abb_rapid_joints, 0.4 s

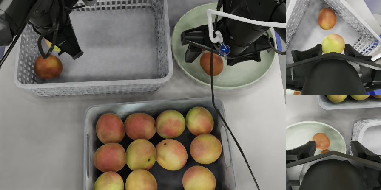R joints 18 113 -98 12 67 14, 411 -110 106, 18 25 -95, -7 97 24, 70. L joints -17 117 -105 6 65 33, 469 178 102, 33 0 -95, 74 62 26, 51. Camera 3 1 726, 47 2 -88, 1 -100 -2
T_ROB_R: MoveAbsJ [17.7,112.6,-98.5,11.5,66.5,13.7], vmax, fine, tool0;
T_ROB_R: g_MoveTo 70.2;
T_ROB_L: MoveAbsJ [-17.2,117.2,-105.1,6.5,64.7,32.5], vmax, fine, tool0;
T_ROB_L: g_MoveTo 51.1;

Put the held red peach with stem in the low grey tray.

T_ROB_R: MoveAbsJ [15.9,106.9,-91.5,23.6,62.8,10.6], vmax, fine, tool0;
T_ROB_R: g_MoveTo 79.9;
T_ROB_L: MoveAbsJ [-20.6,109.9,-98.9,-2.2,61.8,32.9], vmax, fine, tool0;
T_ROB_L: g_MoveTo 47.0;
